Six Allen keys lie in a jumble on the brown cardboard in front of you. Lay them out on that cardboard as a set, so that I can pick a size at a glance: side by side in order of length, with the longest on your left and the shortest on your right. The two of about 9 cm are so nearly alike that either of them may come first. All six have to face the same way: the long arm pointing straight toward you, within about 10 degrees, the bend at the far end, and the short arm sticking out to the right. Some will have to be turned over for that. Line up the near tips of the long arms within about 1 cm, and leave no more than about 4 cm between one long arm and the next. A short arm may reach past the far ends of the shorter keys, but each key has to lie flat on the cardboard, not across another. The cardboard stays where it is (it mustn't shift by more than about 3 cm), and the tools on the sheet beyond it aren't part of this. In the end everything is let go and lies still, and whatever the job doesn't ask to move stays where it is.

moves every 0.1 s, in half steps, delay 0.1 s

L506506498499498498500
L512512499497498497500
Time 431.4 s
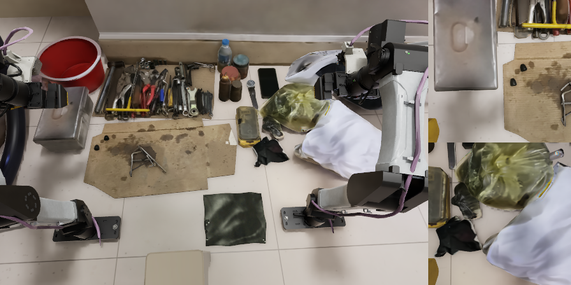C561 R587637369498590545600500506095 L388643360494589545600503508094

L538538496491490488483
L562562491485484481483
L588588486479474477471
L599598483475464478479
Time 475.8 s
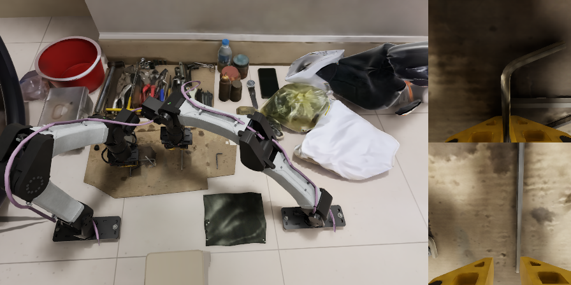C561 R469699358495600503600505504018 L428717345498600500599502511004

hold
R506496498 L501490502504500499506
R514494498 L504482505507500496500
R545478498504502507500 L509454516520500490500
R568462500508502514500 L514426527533500485500
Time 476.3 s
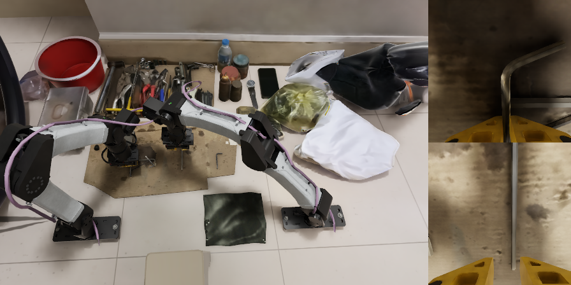C561 R472699356497600503600503504018 L429716346499600502599501512004

R599440504514504521500 L537424529531502483500
R599422521523506531500 L559440525523502485500
R606424523527506532500 L598470519506504486500
R608430522528506528500 L628482521500504484500
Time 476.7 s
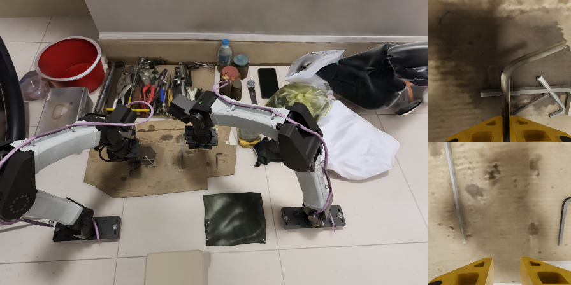C561 R495688353488599508599512499018 L436707349506599514599493508004

R610438522529506523500 L649490524495504483500
R614440523530506519500 L658490523495502481500
R620440521533504514500 L662488524494500479500
R623438518532504512500 L662486524494500477500
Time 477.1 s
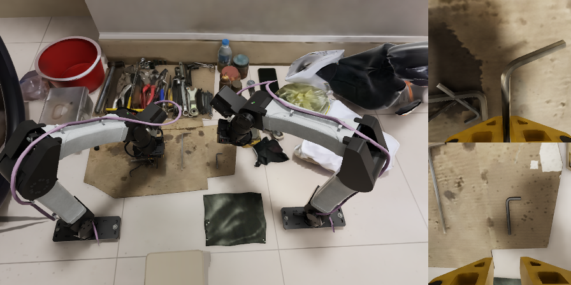C561 R517676353477595522597524496018 L461708351512599508599487503004

R627438517533504508500 L645490521493498481500
R628442515532506504500 L625494516493498483500
R619452511529504498500 L579504509493498489500
R607462506524502496500 L544514502493498496500
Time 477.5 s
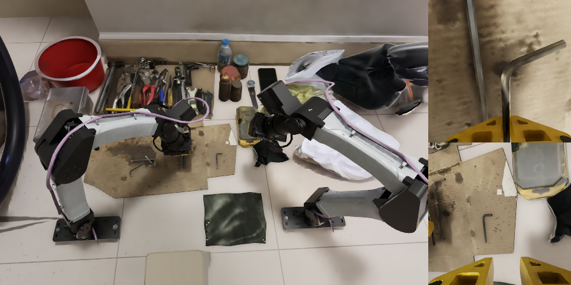C561 R539663354471586541594534494018 L481710353520598504598480503004

R570482506512498492500 L516524500492498502500
R538496504504494493500 L508528500493498504500
R509508504498490492500 L508526498493500504500
R499510504496492495500 L508520500495500504500
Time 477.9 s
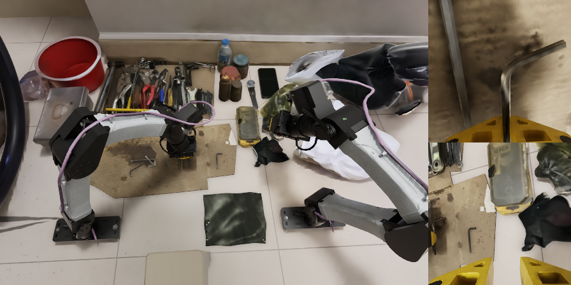C561 R550659354474584548594533495018 L481716352516599499599484505004

R495508505497494497500 L509510502
R494508508 L511500503
R494508508 L511496503
R494506508 L511496503
